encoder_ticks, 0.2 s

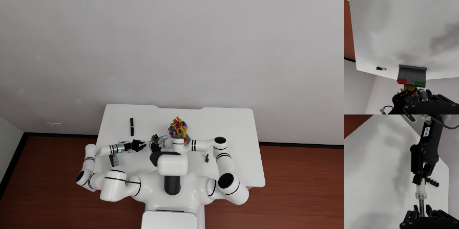R joints 66 113 35 82 32 -50 157, 356 145 136, 38 51 -77, 74 34 59, 22. L joints -10 -88 -74 -47 -130 74 105, 328 204 138, 36 -83 -43, 86 48 -19, 18. Camera -157 -18 1373, 50 3 -87, 4 -100 -2
2796,3330,2441,2978,2407,1480,3836,22,1937,1048,1210,1519,571,2891,3243,18

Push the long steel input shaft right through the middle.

2797,3330,2441,2976,2406,1476,3837,23,1937,1048,1210,1519,571,2891,3243,0
